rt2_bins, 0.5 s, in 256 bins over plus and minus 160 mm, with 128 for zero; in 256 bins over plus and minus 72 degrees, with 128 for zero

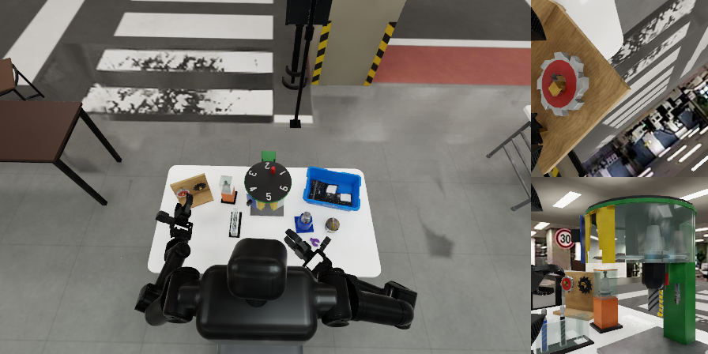R 331 -107 222, 70 72 0, 0 0 -100, 92. L 543 413 138, 96 13 -24, 27 -64 72, 93. Camera -106 -16 1473, 51 0 -86, 2 -100 1

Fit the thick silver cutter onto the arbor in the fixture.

0 128 128 128 128 128 128 8 125 134 128 128 128 128 6
